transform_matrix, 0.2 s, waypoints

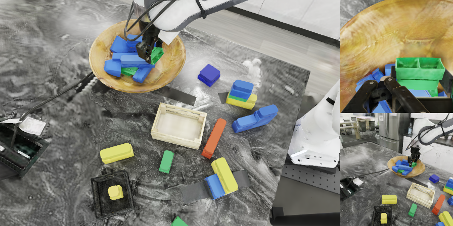R 595 -51 118, 0 1 -100, 25 97 1, 63. Camera 385 428 697, 13 -43 -89, -95 -31 1
matrix: -0.968 0.250 0.000 0.595 0.250 0.968 0.006 -0.051 0.002 0.006 -1.000 0.118; gripper: 0.063

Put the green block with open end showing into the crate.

matrix: -0.968 0.252 -0.002 0.593 0.252 0.968 0.004 -0.051 0.003 0.003 -1.000 0.117; gripper: 0.022
